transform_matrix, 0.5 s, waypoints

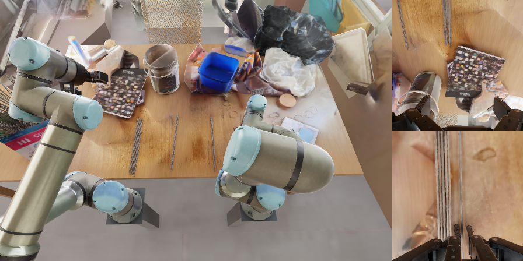R 337 -284 20, 0 0 -100, 4 100 -1, 10. L 378 355 423, 50 -3 -87, 1 100 -3, 88. Camera -174 -16 1038, 48 -1 -88, -2 -100 0
right matrix: -0.999 0.038 -0.004 0.337 0.038 0.999 -0.005 -0.284 0.004 -0.005 -1.000 0.020; gripper: 0.010
left matrix: -0.868 0.012 0.496 0.378 -0.005 0.999 -0.032 0.355 -0.496 -0.030 -0.868 0.423; gripper: 0.088

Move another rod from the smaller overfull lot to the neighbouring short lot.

right matrix: -0.999 0.038 -0.003 0.336 0.038 0.999 -0.004 -0.284 0.003 -0.005 -1.000 0.013; gripper: 0.011
